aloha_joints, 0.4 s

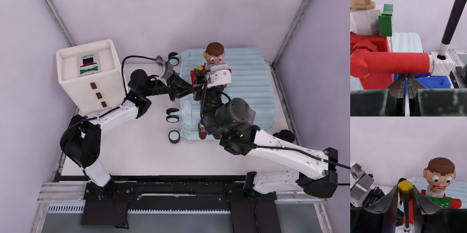R joints 69 66 71 21 56 -23, 244 -76 501, 95 17 26, 18 -98 1, 18. L joints -33 97 67 46 55 -15, 306 -65 341, 1 -99 16, -100 -1 1, 0. Camera -198 -24 971, 52 4 -85, 1 -100 -4
[-0.573, 1.696, 1.170, 0.805, 0.961, -0.254, 0.00, 1.198, 1.147, 1.240, 0.375, 0.970, -0.407, 0.21]

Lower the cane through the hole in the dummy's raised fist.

[-0.573, 1.696, 1.170, 0.805, 0.961, -0.254, 0.00, 1.195, 1.134, 1.174, 0.422, 0.966, -0.406, 0.19]
